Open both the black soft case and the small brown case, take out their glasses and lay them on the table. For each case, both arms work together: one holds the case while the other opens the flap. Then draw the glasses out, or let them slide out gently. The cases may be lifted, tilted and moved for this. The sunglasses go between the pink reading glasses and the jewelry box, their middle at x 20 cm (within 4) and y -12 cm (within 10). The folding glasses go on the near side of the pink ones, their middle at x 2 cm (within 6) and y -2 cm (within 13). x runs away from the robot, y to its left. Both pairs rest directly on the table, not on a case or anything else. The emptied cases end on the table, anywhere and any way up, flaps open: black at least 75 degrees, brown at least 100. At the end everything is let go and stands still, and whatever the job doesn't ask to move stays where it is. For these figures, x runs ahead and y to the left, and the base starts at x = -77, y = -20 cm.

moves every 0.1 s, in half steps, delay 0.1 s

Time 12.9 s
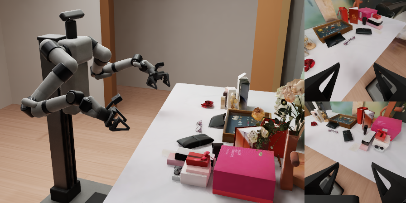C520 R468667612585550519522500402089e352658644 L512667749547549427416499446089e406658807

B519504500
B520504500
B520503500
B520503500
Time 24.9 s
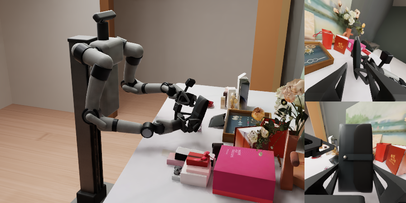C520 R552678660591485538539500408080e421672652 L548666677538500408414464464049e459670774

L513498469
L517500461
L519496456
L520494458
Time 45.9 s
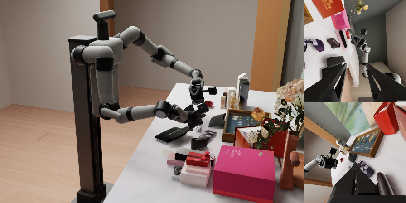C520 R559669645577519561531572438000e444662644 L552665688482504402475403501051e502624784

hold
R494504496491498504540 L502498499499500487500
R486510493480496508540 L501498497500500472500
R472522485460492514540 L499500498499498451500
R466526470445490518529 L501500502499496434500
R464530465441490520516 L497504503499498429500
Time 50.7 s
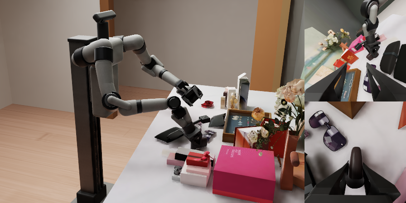C520 R552706641546587520537502407035e449646630 L552666684514506401429570495051e488640790

R499500498500500500505
hold
hold
R498488501
R498472501
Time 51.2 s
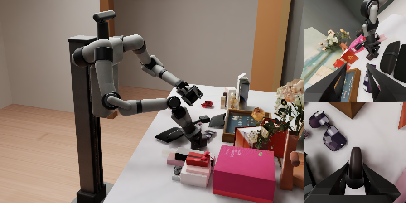C520 R552706641546587520537502407036e448646630 L552666684514506401429570495051e488640790

R501448502
R503430503
R509422516496482489500
R507428527490464480500
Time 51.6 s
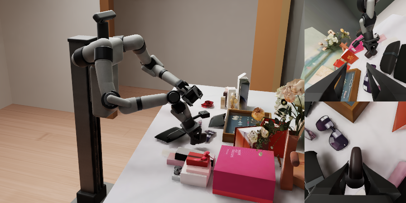C520 R552697641546587519538500408036e448644628 L552666684514506401429570495051e488640790

R501448534482452477500
R501454530478450472500
R501456530477450470500
R503450529477448470500
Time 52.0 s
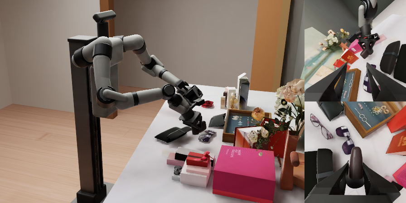C520 R553687649554580526564481426036e443637621 L552666684514506401429570495051e488640790

R503452533477448470500
R503452533477448470500
R502452536475448471500
R502452536475448471500
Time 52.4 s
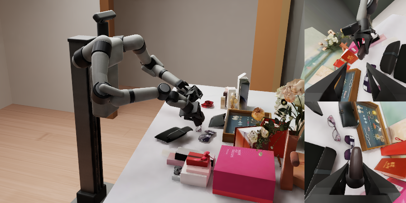C520 R554678657559573536580456459036e440630616 L552666684514506401429570495051e488640790

R502452538478446472500
R502454536478448472500
R501468523483462479500
R499476520488472486500
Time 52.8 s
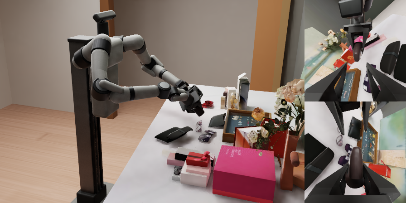C520 R554669665558567547577436496036e440626615 L552666684514506401429570495051e488640790

R501488508493486492500
R503492501497496497500
R503494503
R501494504
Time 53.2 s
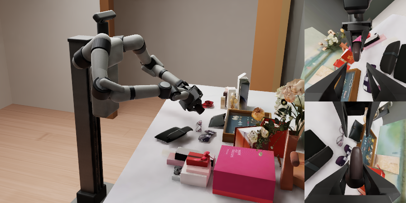C520 R554668666557566549574433505036e441625615 L552666684514506401429570495051e488640790

R501494504
R501492502
R501494502
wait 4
L502498488
L503498480
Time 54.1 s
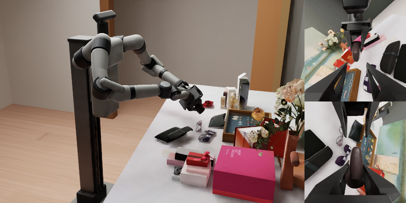C520 R554667666557566549574433506036e441625615 L552666683514506401429570494051e489640790

L501498461501500504500
L504498447
L502496452
L501496465501502502500
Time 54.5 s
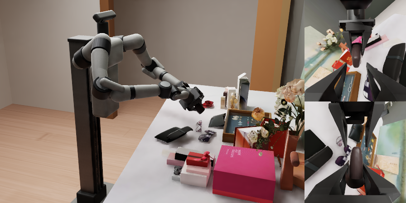C520 R554667666557566549574433506036e441625615 L553666676514506401428569494051e490643786

L500500483503502501495
L500500494503500501495
L499502498503500501491
L497500499500500500491
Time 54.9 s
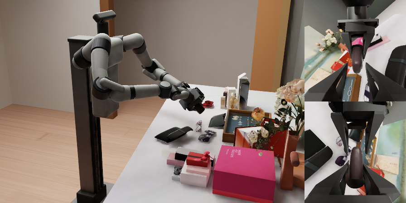C520 R554667666557566549574433506036e441625615 L553666673514507401427569495045e491644784

L497500499500502500491
L497500499502502499491
L497498499500500500491
L500498500500500500491
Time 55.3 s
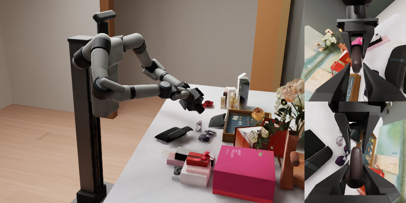C520 R554667666557566549574432506036e441625615 L553666673514508401427569495032e491644784

L497498499500500500491
L499498498500500500495
L497498499500500500495
L497498499500500500495
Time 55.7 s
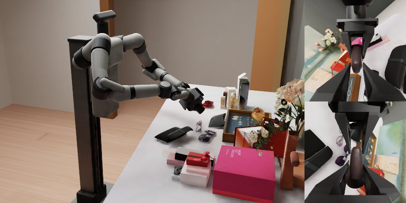C520 R554667666557566549574432506036e441625615 L553666673514508401427569495031e491644784

L499498498500500500505
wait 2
R500498500500500500522
R499498498500500500522
R490486491500498500514
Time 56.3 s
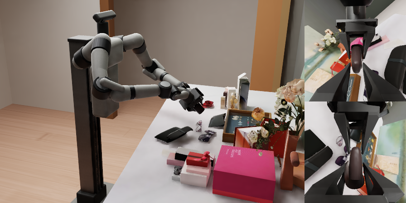C520 R554667666557566549574433506048e441624614 L552666673513508401427568496031e491644784

R482476483 L505498502
R466458469 L503498503
R455444458 L503498503
R459452456513508501494 L503500501497496510500
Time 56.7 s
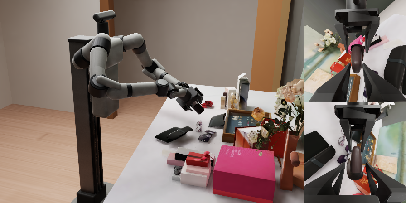C520 R549663664556566550573433507056e437621612 L552666673513508401427568496031e491644784

R467470466527514502494 L503500501495492519500
R475500486546524503489 L496500500489484537500
R481520497559530502491 L493508503485480549500
R485528500566532504495 L488516503486480555500
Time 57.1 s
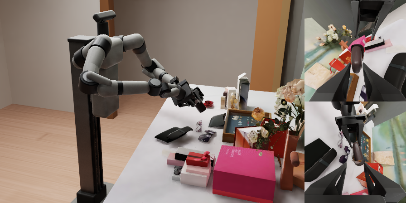C520 R544657659562554556573433483044e428618609 L554664672520505402418555486031e490644785

R486528497566532504500 L495514504486478555500
R488522496565532502500 L494506502485478554500
R489522494565532502500 L492510501485478554500
R489522494566532504500 L492512501489484543500
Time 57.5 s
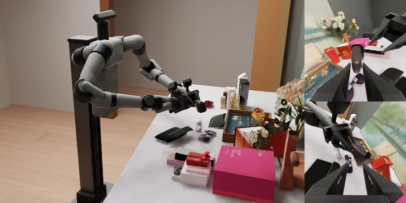C520 R541662659575527560565452441041e422628611 L553666673533505406407518468031e487645787

R490522496566532504500 L492510501493488531500
R501518502559530502500 L497506503495494515500
R510516503550526501500 L494506502498498505500
R525504509528514500500 L496506501
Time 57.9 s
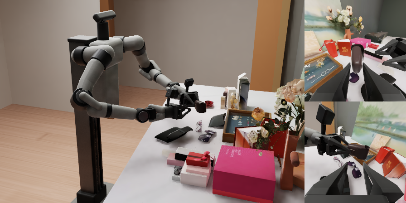C520 R540667660586506551551484415041e418639615 L552666673539507408408501461031e486646787

R538498513510506498500 L496504501
R537492511 L498506501
R529492512 L498504501
R515498505
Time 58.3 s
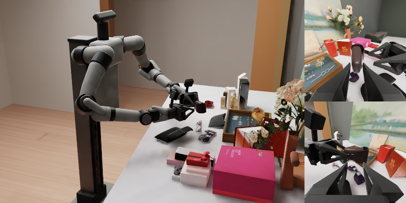C520 R545667662588500547547492412041e421645620 L552667673539507408408501461032e485646787

R506500500
hold
hold
hold
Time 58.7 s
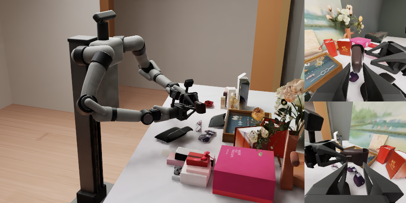C520 R546667663589500547546492412041e422646620 L552667673539507408408500461032e485646787

hold
hold
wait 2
R503496501
R504492500
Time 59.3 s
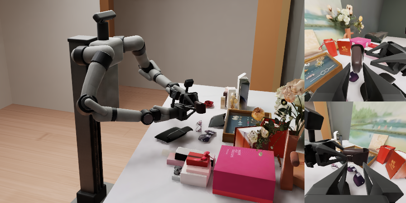C520 R546668663589501547546491412041e422646620 L552667673539507408408500461032e485646787

R505490502
R507488501
R508490503
R510492504
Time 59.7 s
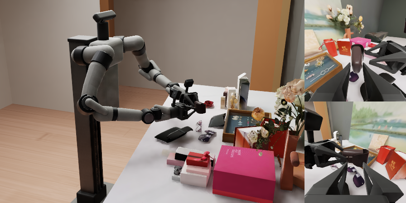C520 R548667663588501547547491412041e423646620 L552667673539507408408500461032e485646787

R510496504
R510498504
R510498504
R511496506
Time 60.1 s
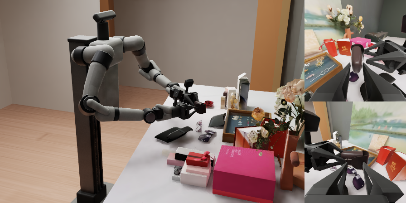C520 R550666664589501546546491412041e424647621 L552667673539507408408500461032e485646787

R511498506
R511496506
R500500500 L497498499
R500500500500500500500 L495496498
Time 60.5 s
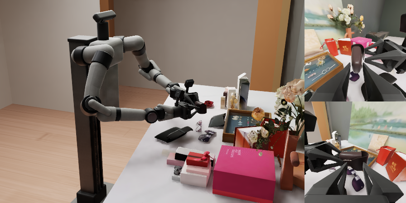C520 R552667664589501546546491411041e426648622 L553668673540508409408500460032e485646788

L494498496
L494496496
R502496499 L495498498
R503494497 L495498498
R505492491 L497498497
R509492485 L497496497
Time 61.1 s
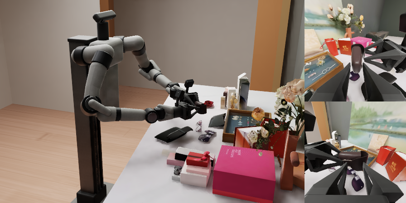C520 R552667663589501545545491411041e426648622 L553668674540508409408501460032e485646788

R512490476 L497498497
R513490469
R515488464 L503498501
R519488456 L506498504
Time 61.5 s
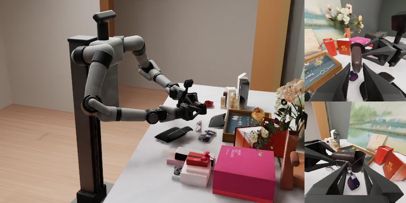C520 R554667658589503546546489412041e427647621 L551668673538508408408500461032e485646788

R522484459 L506498504
R524484462 L506498504
R532484472 L505500502
R540484477 L503500503
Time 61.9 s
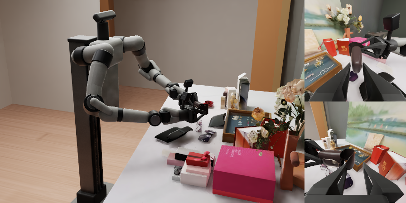C520 R558666650589503546546490412041e430646622 L551668673538507408408500461032e485646788

R545484493 L503500503
R545484504
R543488515
R539490523
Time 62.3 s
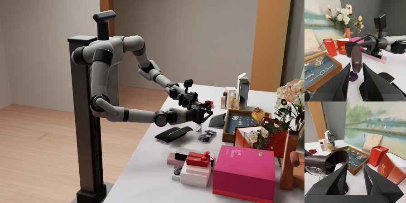C520 R566665649589502546546492411041e437647625 L551668673539507408408500461032e485646788

R529490523
R518492519
R508496510
R503498503
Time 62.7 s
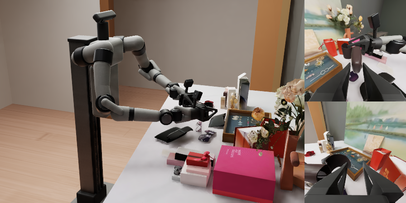C520 R571664653589501546546491411041e441648628 L552667673539507408408500461032e485646788

hold
hold
R487498490
R472496479
R448498461
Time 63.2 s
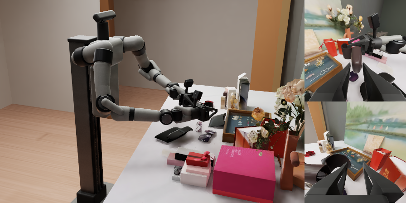C520 R571664652589501546546490412041e440648627 L552667673539507408408500461032e485646788

R432504448
R433508445498496516500 L495506519506500498500
R439508456494490528500 L488514539510502494500
R446500463489488532500 L479526577520502485500
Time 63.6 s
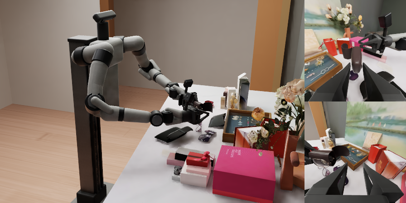C520 R559666644588509547548492413041e430643620 L551668675538509408408501462032e485644790

R449496465489488532500 L475534603528500478500
R450498467489486532500 L471542615531500476500
R450500468491486532500 L467544615530502479500
R460498477495490526500 L466540613530502477500
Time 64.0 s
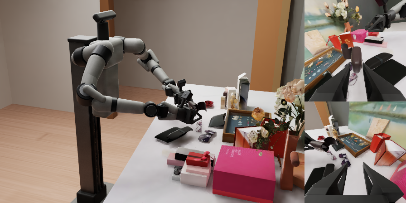C520 R549667635579533552556495417041e424630611 L546675694540519410409521464032e483630801

R469498487497492519500 L468538612531502476500
R481498501502494510500 L470540605530504479500
R491498506504498505500 L470538596530504479500
R496498510505498502500 L476544568536506481500
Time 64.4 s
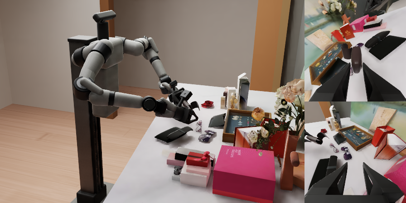C520 R545667632573543553560497420041e422623609 L540682715542530414414542472032e483613807

R496498510505498502500 L484548545540508482500
R496496510505498502500 L497542514542510481500
R496496510505498502500 L499538492543512483500
R496496506 L504524483537510491500
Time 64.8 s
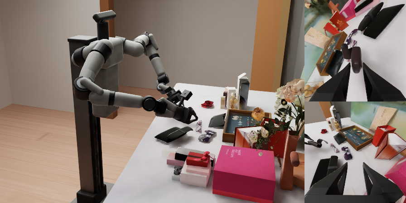C520 R544667632573543554560498420041e422623609 L537693723543549424419559492032e483608807

L502514480532506500500
L507500480529504503500
L511488480526502505500
L512484482525502507500
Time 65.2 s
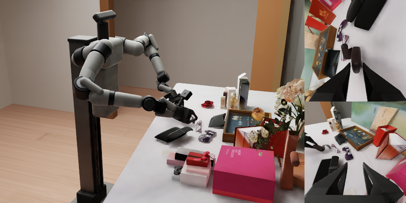C520 R544666633572543554560500420041e422623608 L537697721539567436418557509032e484609807

L511486485525500509500
L510488487518500508500
L508490488512500504500e509496490
L509492494506500500500e507492491
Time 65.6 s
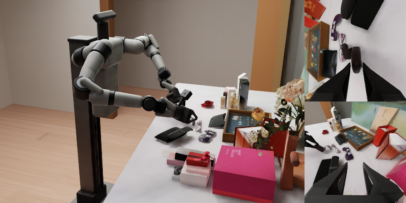C520 R544666633572543555560500420041e422623608 L537696718534579448415549518032e484610806

L512486493
L506492504
L496496512
L494496522
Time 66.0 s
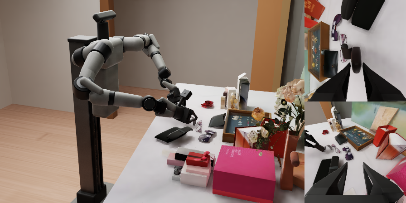C520 R544666633572543555560500420041e422623608 L538695718534579449415549519032e485608806

L490496528
L486496529
L486496529
L487492531
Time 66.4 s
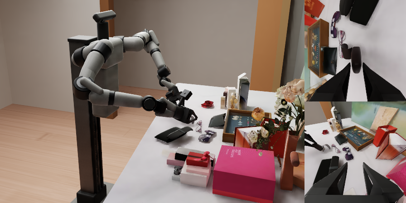C520 R544666633572543555560500420041e422623608 L536695724534579449415549519032e485602806

L489488532496500500500
L488480533490500496500
L489474537489500494500
L493480535491498495500
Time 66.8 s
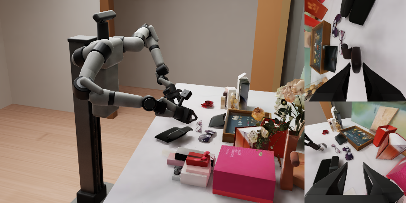C520 R544666633572543555560500420041e422623608 L533692729535575444416551517032e483594806

L498482527494498496500e482474499
L501488513e486490502
L515482494498502494500
L517480484497504493500
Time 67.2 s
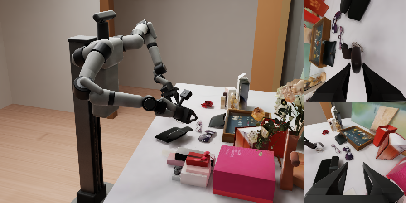C520 R544666633572543555560500420041e422623608 L531692735536574443416552514032e481589806

L502494495
L500496496
L501496497
L501496497
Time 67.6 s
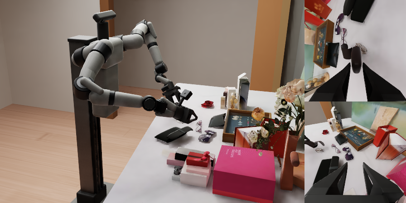C520 R544666633572543555561500420041e422623608 L532690734537573442417554514032e481589806

L501496497
L501496497
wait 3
L502500506491494504500
L503500514483488507500
L507506534471478514500
L504508542461472520500
L504516548457468522500
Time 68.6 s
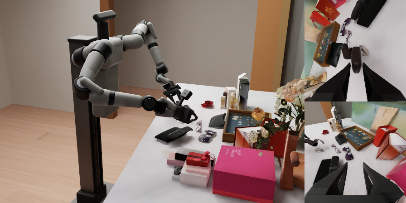C520 R544666633572543555561500420041e422623608 L534689737539562432413548494032e481591806

L505518543457468522500
L505522543457468522500
L503526544457468522500
L501534545457468522500
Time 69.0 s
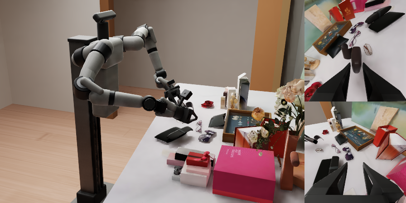C520 R544666633572543555561500420041e422623608 L536690745547547425412532466032e482597806

L499538541455470522500
L499538535459472521500
L499536530464474519500
L499532520480486510500
